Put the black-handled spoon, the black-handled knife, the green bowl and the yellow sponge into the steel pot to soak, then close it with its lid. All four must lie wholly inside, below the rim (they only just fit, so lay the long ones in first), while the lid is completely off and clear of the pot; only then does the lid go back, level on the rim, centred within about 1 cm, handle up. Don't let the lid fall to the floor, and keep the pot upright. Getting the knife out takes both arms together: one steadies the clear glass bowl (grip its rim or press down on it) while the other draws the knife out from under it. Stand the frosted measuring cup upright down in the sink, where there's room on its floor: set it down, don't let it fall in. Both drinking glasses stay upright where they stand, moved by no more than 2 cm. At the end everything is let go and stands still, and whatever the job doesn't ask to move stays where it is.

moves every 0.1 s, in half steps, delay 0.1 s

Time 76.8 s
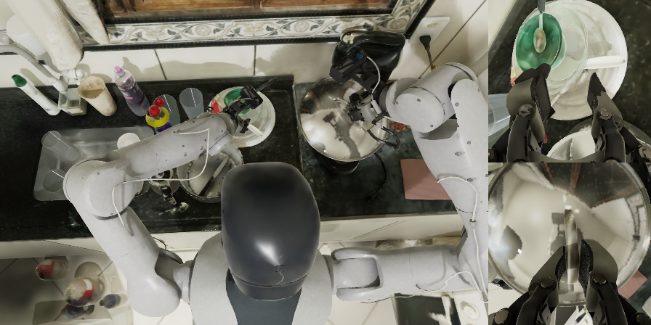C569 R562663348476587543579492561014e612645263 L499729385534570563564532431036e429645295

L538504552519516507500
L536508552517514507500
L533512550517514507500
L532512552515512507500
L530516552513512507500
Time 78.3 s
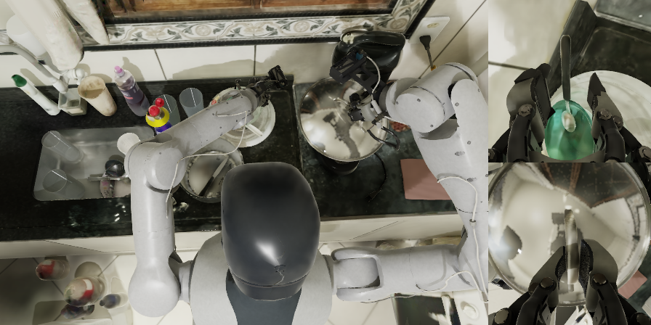C569 R562663348476587543579492561014e612645263 L518735415541558570551549429036e449662312

L501512510
L499510510
L499510508
L497510508
L499512508
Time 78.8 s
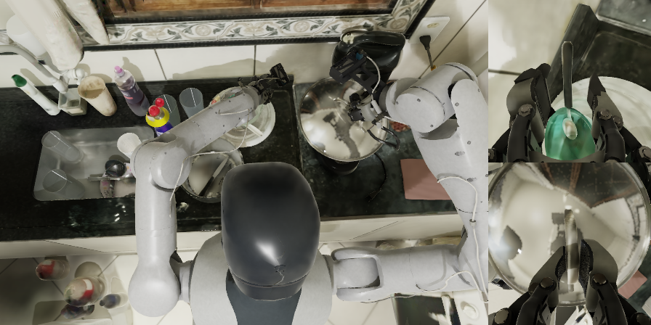C569 R562663348476587543579492561014e612645263 L519735417541558570551549429036e451664313

L496510504
L494508500
L492506499
L492506499
L492506499
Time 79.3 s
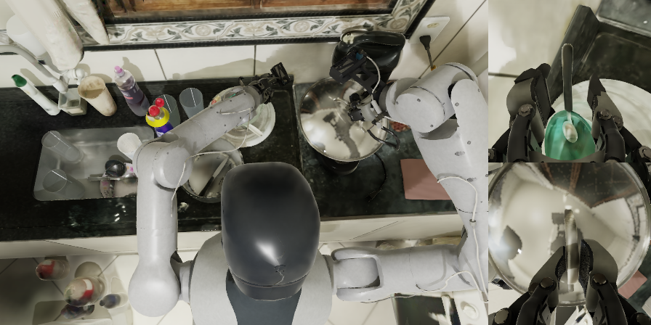C569 R562663348476587543579492561014e612645263 L519736418541559570551549429036e451665314

L496504500
hold
Le492504503
Le492504503
hold
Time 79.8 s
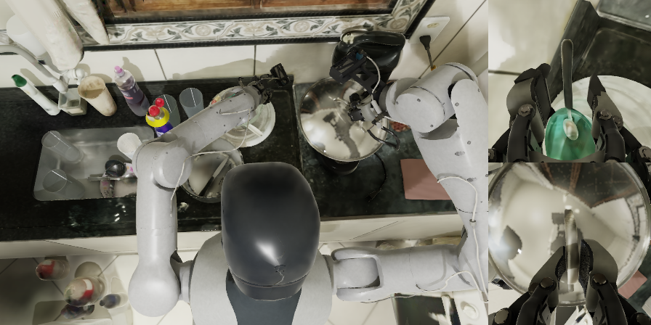C569 R562663348476587543579492561014e612645263 L519737417540559570550549429036e451666314

hold
hold
L499512510
L497526518
L498540524498500500496
L500546530
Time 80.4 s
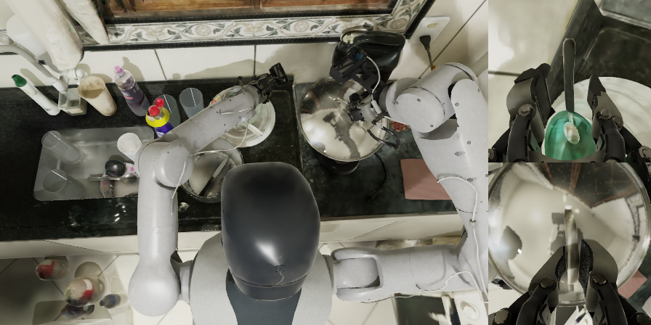C569 R562663348476587543579492561014e612645263 L518741421539560570551549429035e452670316

L502542530
L504538526
L505528520
L503522516
L503512508502502498468
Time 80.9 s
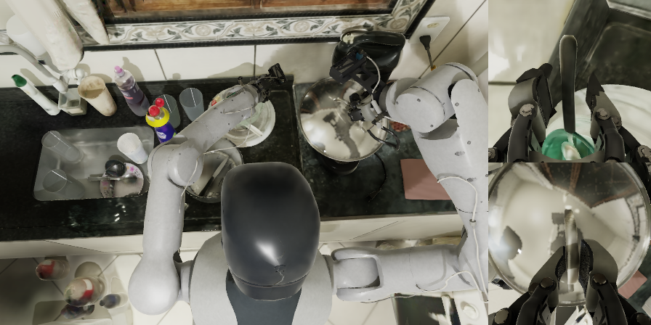C569 R562663348476587543579492561014e612645263 L518749427539560570551549429026e456680318

L502504504502502500468
L504500502502502500480
L502498500500502500487
L502500500500502498487
L502498500500500498487
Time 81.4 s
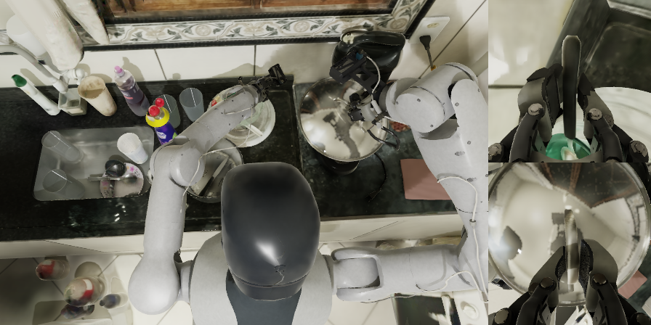C569 R562663348476587543579492561014e612645263 L518750427540560570551549429014e456680318

L500478498
L500460494
L495436490
L493428484
L486422469
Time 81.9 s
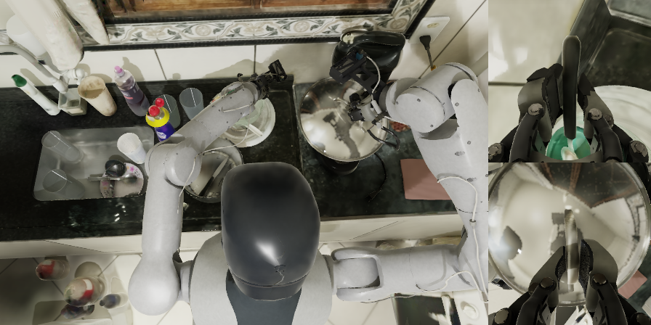C569 R562663348476587543579492561014e612645263 L518740425540559570551549429014e452673316

L481422455
L474424438
L471426426e433424454
L476442436e441444460
L485456451
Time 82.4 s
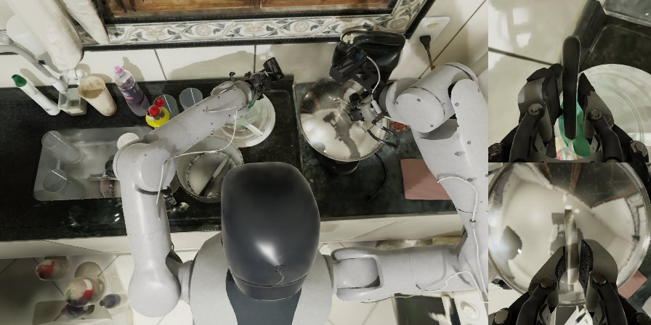C569 R562663348476587543579492561014e612645263 L512722410540559570551549429014e442657308

L492478474
L495490492
hold
hold
hold
hold
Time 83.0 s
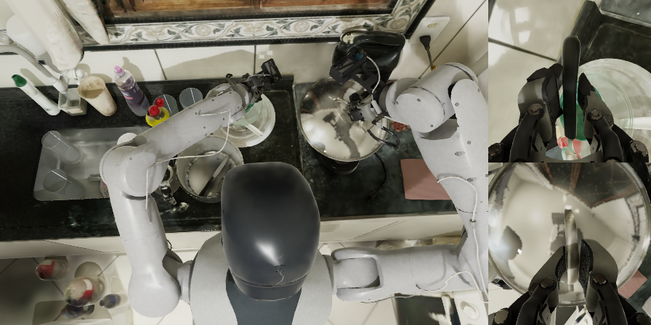C569 R562663348476587543579492561014e612645263 L511720408540559570551549429014e438653306

hold
hold
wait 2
L491504481496496498490
L481506461492492497490
L475504450488490497490
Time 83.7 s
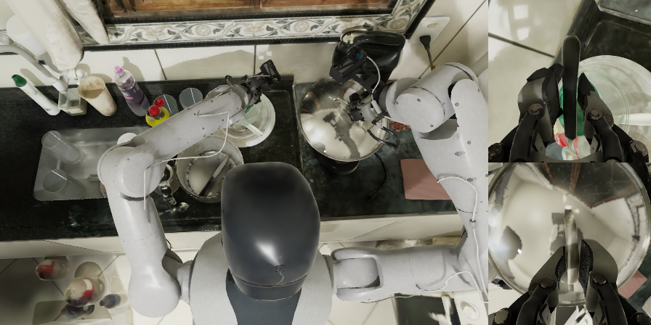C569 R562663348476587543579492561014e612645263 L508721403538562568554545429014e435651303

L474504446486490495490
L472504444486488495490
L472504442486488495490
L474504444486488495490
L472504444486488495490
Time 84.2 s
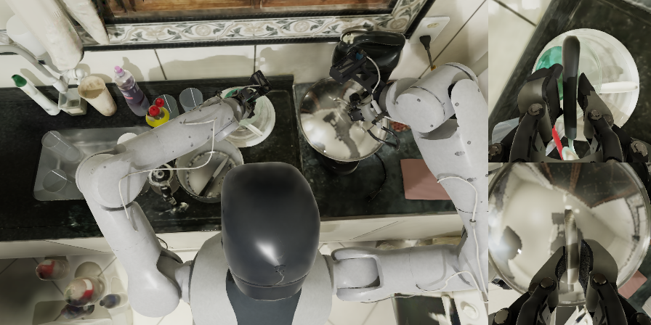C569 R562663348476587543579492561014e612645263 L502723390534569564563534430014e428648298

L472504444486488495490
L472504444486488495490e456498475
L472504444486488495490e456500475
L472504442485488493490
L472504444487488493490
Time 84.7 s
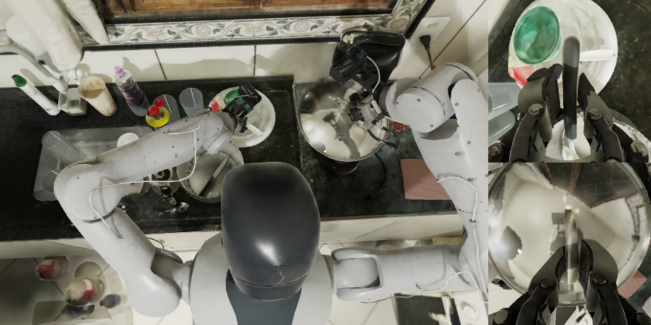C569 R562663348476587543579492561014e612645263 L495725375531575558572521434014e419646291

L472506444486488495490
L472506444486488495490
L472504444486488495490
L472508444486488495490
L470510446486486495490
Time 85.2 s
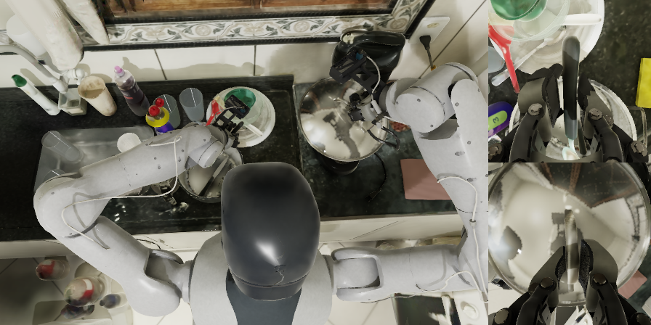C569 R562663348476587543579492561014e612645263 L488726360529581551579509440014e410646284

L470520448483486493490
L473530450481484493490
L477544461488490497490
L484554471
L491562485
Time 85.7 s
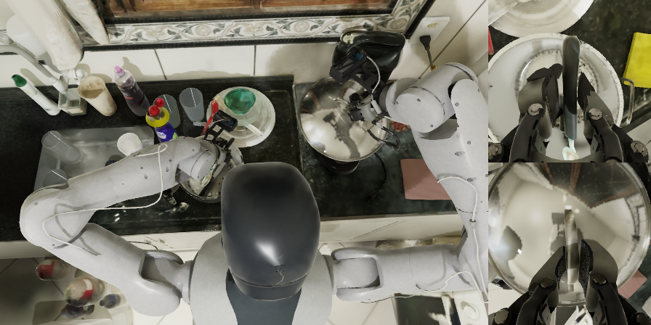C569 R562663348476587543579492561014e612645263 L482734349528585544585500447014e404649281

L495566490e492528529
L498568498e496530534
L500568500
L500568500
L500570498
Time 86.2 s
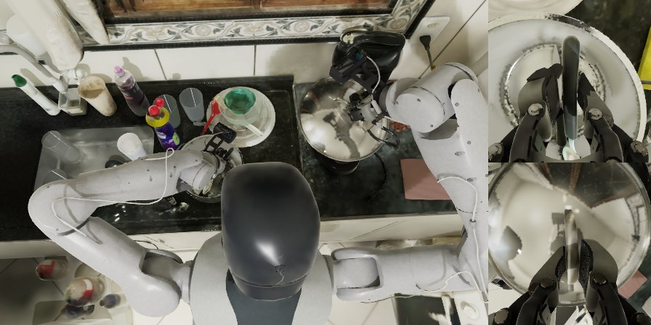C569 R562663348476587543579492561014e612645263 L481752348528585544585500447014e404655288

L500564498
L498560500
L498546502
L498538502
L500532504
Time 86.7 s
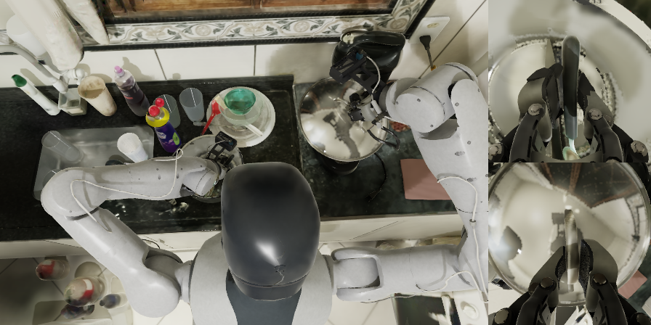C569 R562663348476587543579492561014e612645263 L481763348528586544585499447014e405660294

L500532504
L498518504502500500515
L498508504502500500515
L498502502500498500513
hold
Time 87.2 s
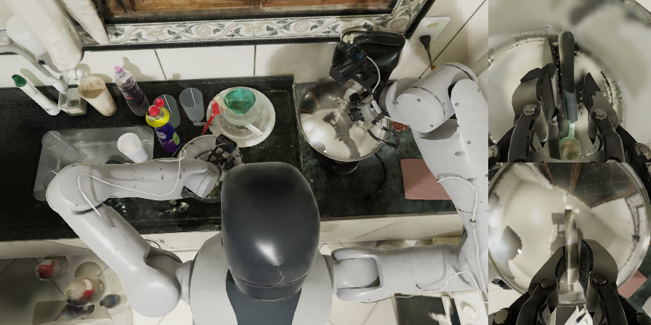C569 R562663348476587543579492561014e612645263 L481767348528586543585499447027e406662296

hold
L500500504
hold
L500484504
L500466502
L502434500
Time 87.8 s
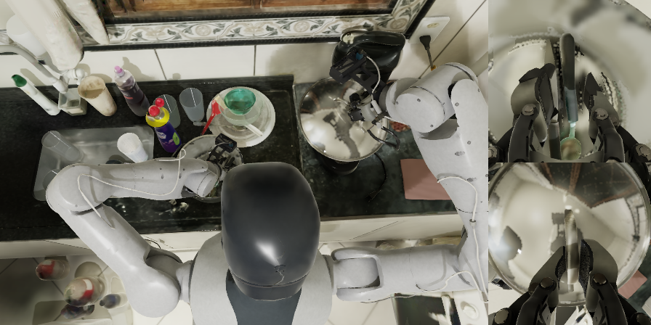C569 R562663348476587543579492561014e612645263 L481764349528585544585500448028e405660294

L502414498
L500398506502504500500e476472447
L499396508500506500500e479476449
L499396518498510500500
L498400524498514502500
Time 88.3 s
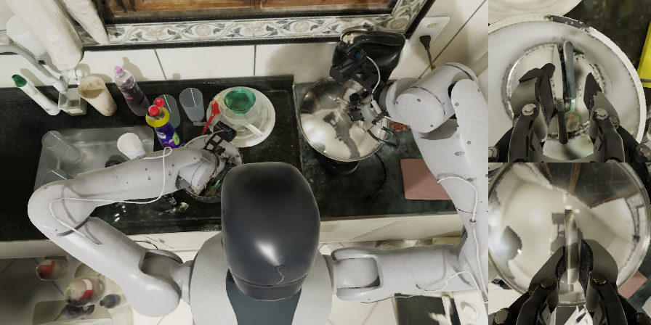C569 R562663348476587543579492561014e612645263 L482739350530586540582499442028e402654284

L496422524500510502505
L495444518500506502505
L496474506
L498490502
hold
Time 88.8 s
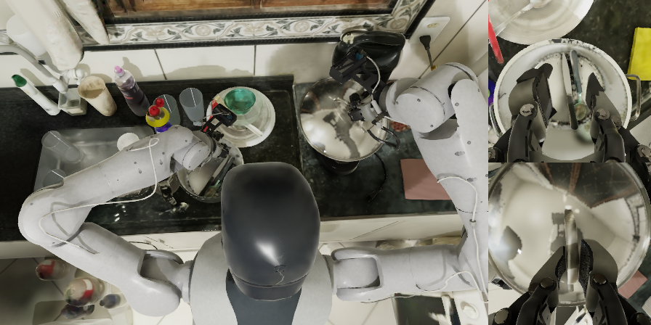C569 R562663348476587543579492561014e612645263 L481729353531586540579499439032e402651281

hold
L500500496
L500500496
hold
hold
hold
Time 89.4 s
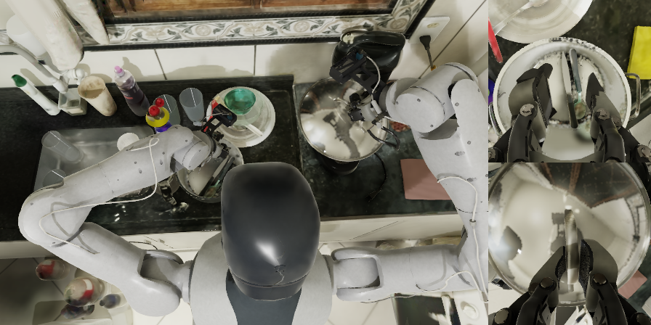C569 R562663348476587543579492561014e612645263 L481729353531587539579499439032e404650282

L507502518498502504500
L513504537498504506500
L518506553499506508500
L520508557499506510500
L522508561499506510500
L522510561499506510500
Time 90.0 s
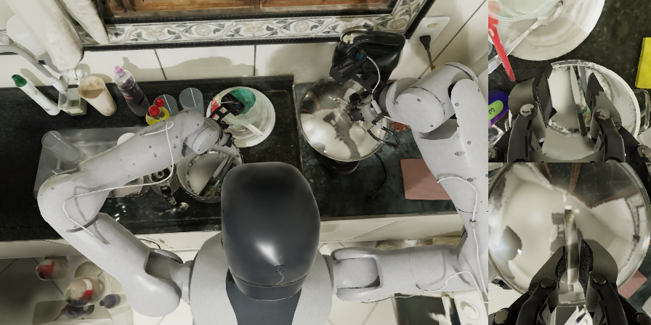C569 R562663348476587543579492561014e612645263 L486730365526589536576504435032e413649290

L520510561499504510500
L522510559499506510500
L524512559499506510500
L524514560499504510500
L526516558499504508500
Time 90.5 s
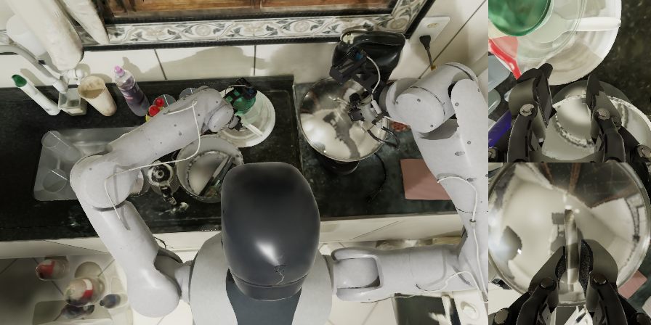C569 R562663348476587543579492561014e612645263 L491732380520592534572510431032e427651301

L526518554500502506500
L516514533
L516516525
L516516529
L516516527
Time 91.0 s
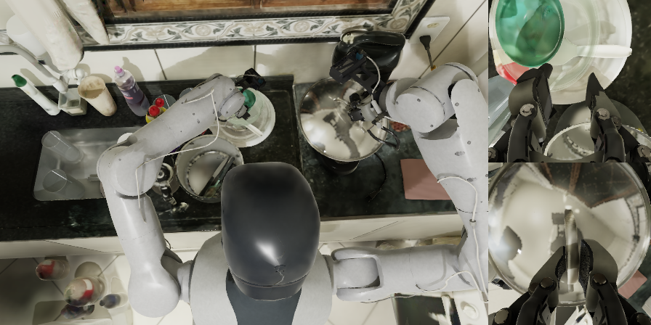C569 R562663348476587543579492561014e612645263 L496734389518592534571512430032e436656307

L511512521
L509512517
L509512513
L507510510
L505508510
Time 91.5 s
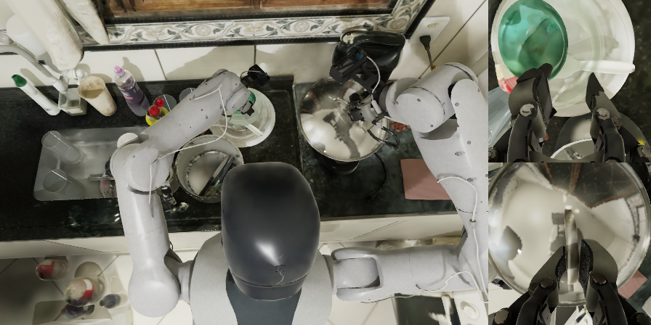C569 R562663348476587543579492561014e612645263 L499736394518592534571512430032e441660310

L505508508
L505508508
L505508508
L505508508
L502508504
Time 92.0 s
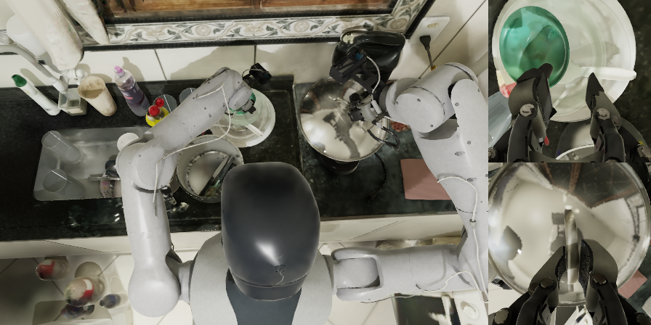C569 R562663348476587543579492561014e612645263 L500737396518592534571512430032e443661311

L500506500
hold
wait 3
L502516506
L507530512
L509544517
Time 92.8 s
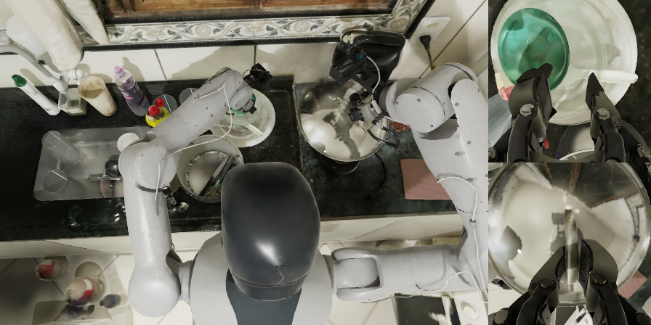C569 R562663348476587543579492561014e612645263 L501740397518593534571512430032e444664313

L512548523
L509546521
L509540519
L507530516
L507524514
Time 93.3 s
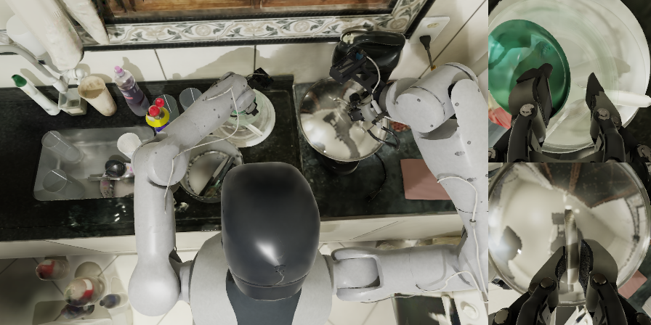C569 R562663348476587543579492561014e612645263 L503751401517593534571512430032e448670316

L505514508500500498468
L502506506500500498468
L502500504502500500481
L504500500502500500490
L504502500500502500490
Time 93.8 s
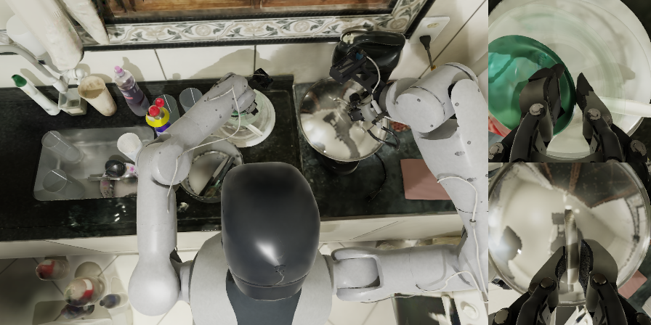C569 R562663348476587543579492561014e612645263 L503752402517593534571512430011e449672317

L502502502500502498490
L500484502
L500466500
L500438500
L500424500500500500492
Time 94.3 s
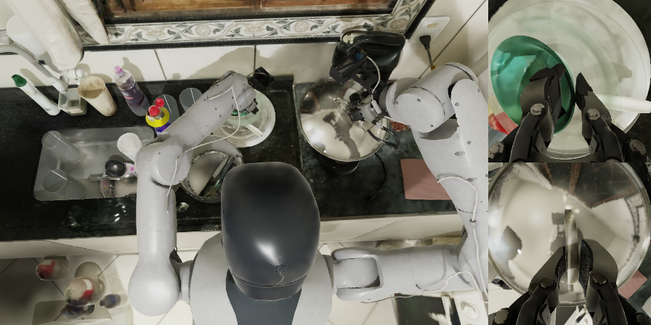C569 R562663348476587543579492561014e612645263 L503747401518593533570511430009e449670315

L496416496502498500492
L491418487502500500493
L483426461
L476432441
L478448443
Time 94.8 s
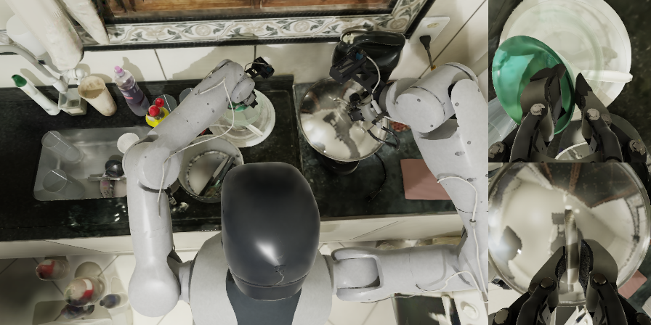C569 R562663348476587543579492561014e612645263 L500730394518593533570511430009e444660311

L483460457
L493480478
L498488494e490500499
L502494500
hold
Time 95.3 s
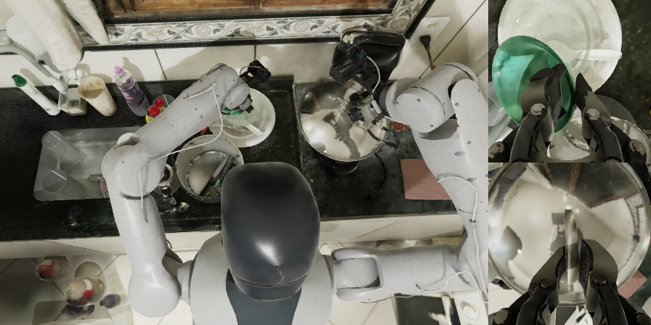C569 R562663348476587543579492561014e612645263 L499725389519592534570511430008e438654306

hold
hold
hold
hold
hold
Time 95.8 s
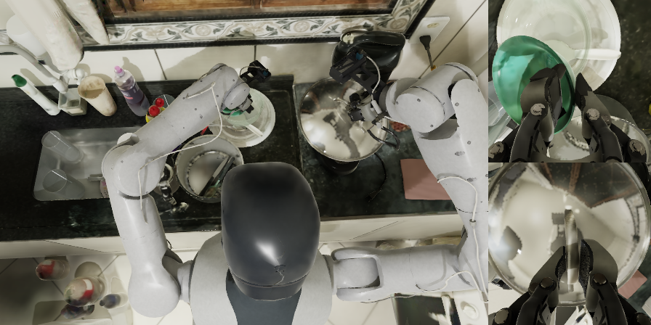C569 R562663348476587543579492561014e612645263 L499725389519592534570511430008e436654305

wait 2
L489498483502498502493
L478500465504496504493
L473498454508496505493
L470498448510496505493
L470496446510498505493
L468498446508498505493
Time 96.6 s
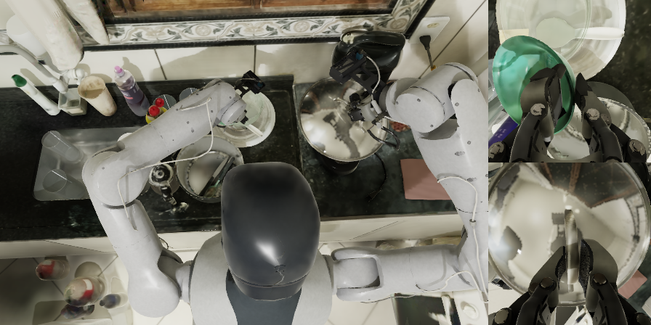C569 R562663348476587543579492561014e612645263 L490725376511591540573520434008e428647297

L468498446508496505493
L468498446508496505493
L470498446510498505493
L470498446510498505493
L470498444508496505493
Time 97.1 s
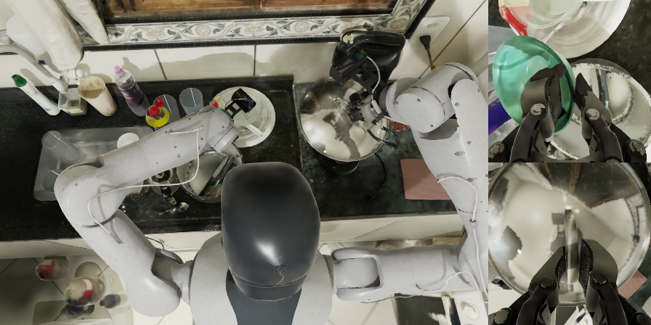C569 R562663348476587543579492561014e612645263 L482725362504589546574528439008e420643287

L470498446508496503493
L470498448510498503493e463496462
L470500446510498505493
L472510446510496505493
L475518450511496507493
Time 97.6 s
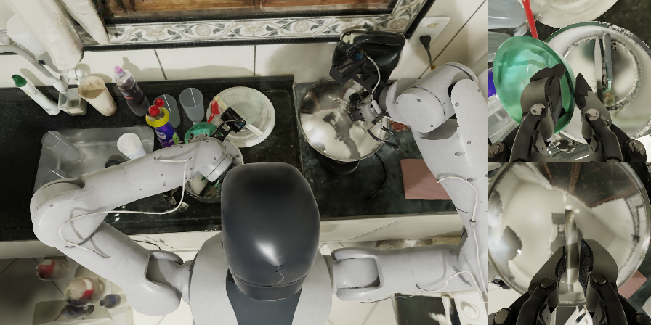C569 R562663348476587543579492561014e612645263 L474726350498585553575536445008e414641280

L479538461506498504493
L486550473
L493562484
L500566494
L502570496
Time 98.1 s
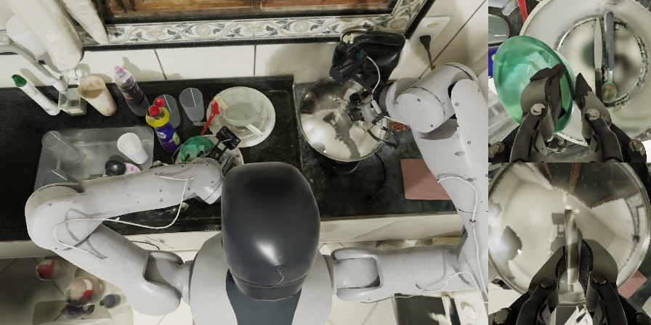C569 R562663348476587543579492561014e612645263 L471739344496583555575539447008e412644282

L500572496
L500572496
L502570496
L502566496
L502560496e525518538
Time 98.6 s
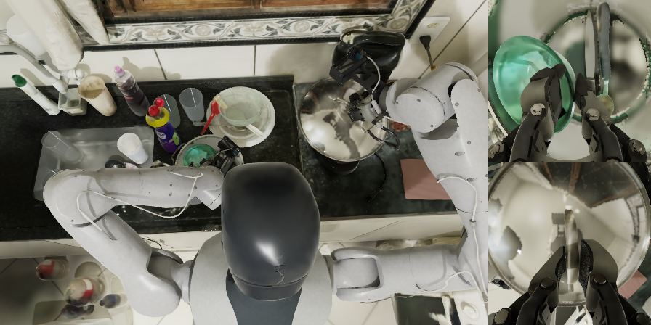C569 R562663348476587543579492561014e612645263 L471754344496583555575539447008e415649292

L502548498e526510528
L500536500
L500532500
L500532500
L500520500500502500518e517502511
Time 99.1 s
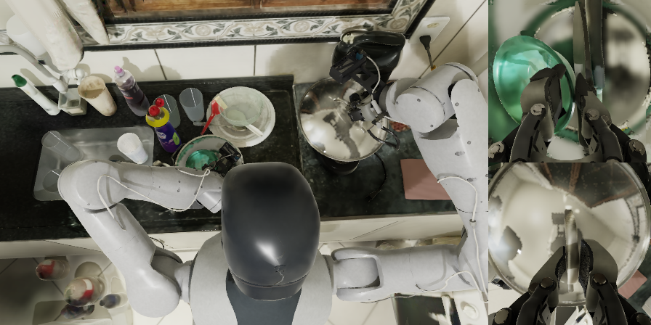C569 R562663348476587543579492561014e612645263 L471763344496583555575539447010e419652298

L502510496500502500518e514494503
L500502500500500500514
hold
hold
hold
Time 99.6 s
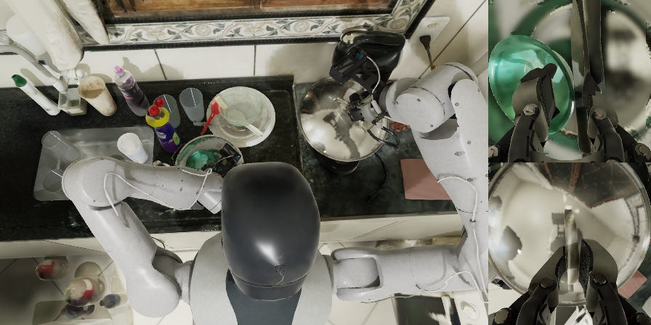C569 R562663348476587543579492561014e612645263 L471764344496584555575539446025e420651298

hold
L502484494500502500506
L501468488500500500506
L499450486500500500512
L501442490500500500509e500452448
L502422504502500500517e503444434
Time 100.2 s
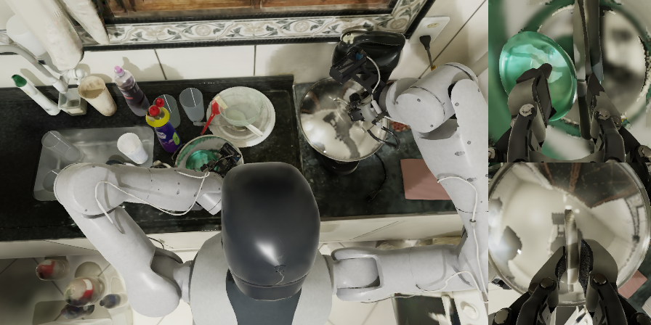C569 R562663348476587543579492561014e612645263 L472756342497584554575538446037e419647292

L503408514502500502513
L513416515493498492516
L525430510485498483510
L532442506480498477513
L538446503476500476509
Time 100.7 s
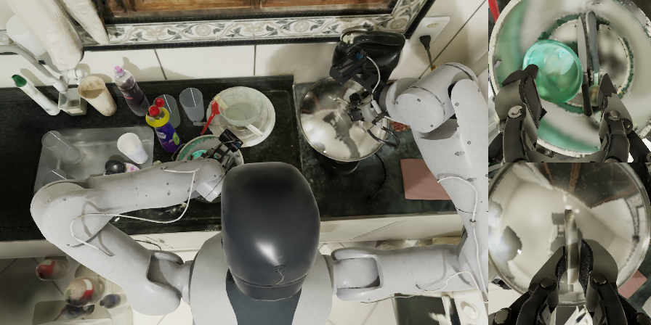C569 R562663348476587543579492561014e612645263 L476738343506589546578525442060e416640280

L534456502478500477510
L526464504485498481506
L514484499491498491500
L504496498
L498502496
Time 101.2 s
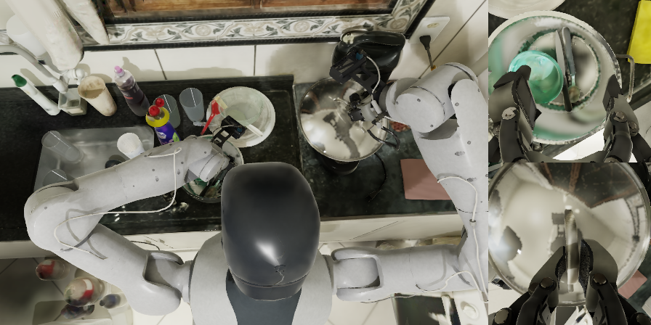C569 R562663348476587543579492561014e612645263 L483731343517591536580508441070e411642279

L498502496
L498502496
L498502496
hold
hold
hold
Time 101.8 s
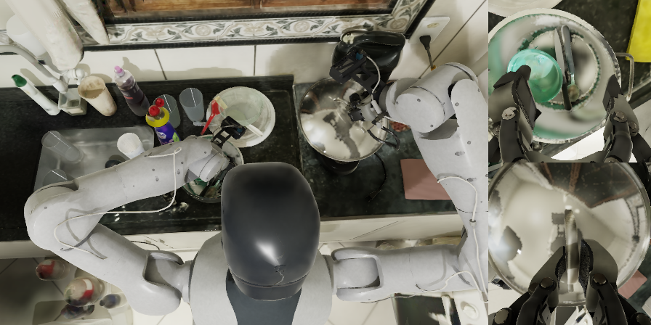C569 R562663348476587543579492561014e612645263 L483731343517592535580508441071e413642280

L518500495498502500506
L538500491496504500506
L553500486496504498510
L559500486496504498507
L563500486496506498511
L565500488496506498508
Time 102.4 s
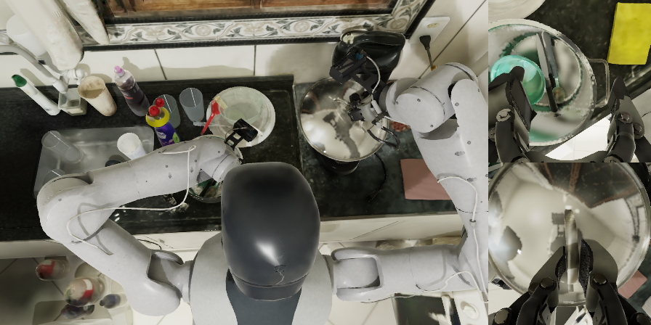C569 R562663348476587543579492561014e612645263 L496732339519593530578504438085e420641285

L565504488496506496512
L563508488496506496508
L561516490496504496513
L561522490496504498509
L557530490498504498507
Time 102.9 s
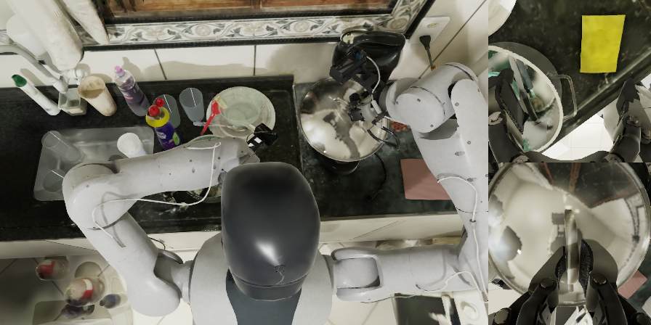C569 R562663348476587543579492561014e612645263 L509735336521595525576500435102e429641291

L554536492e539518537
L546544493
L544546493
L526530496
L520528499
